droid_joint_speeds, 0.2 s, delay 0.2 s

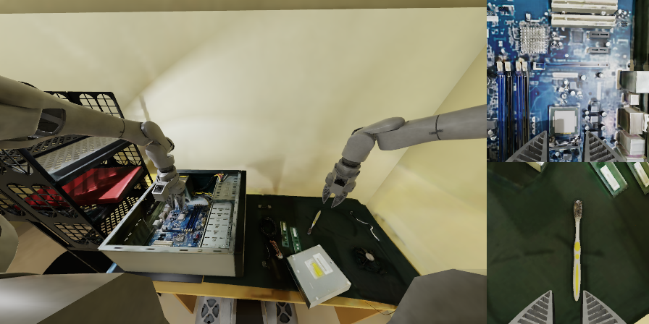R joints 59 -66 -155 -102 -6 17 56, 320 -392 157, 6 -5 -100, 68 73 0, 25. L joints -38 49 138 -81 37 -54 -32, 340 352 102, -1 6 -100, 4 100 6, 33. Base. Camera -116 23 676, 84 -1 -55, -1 -100 0

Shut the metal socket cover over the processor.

[0.01, 0.00, -0.01, 0.01, 0.01, 0.02, 0.01, 0.78, 0.00, 0.00, 0.00, 0.00, 0.00, 0.00, 0.00, 0.73, 0.000, 0.000, 0.00]
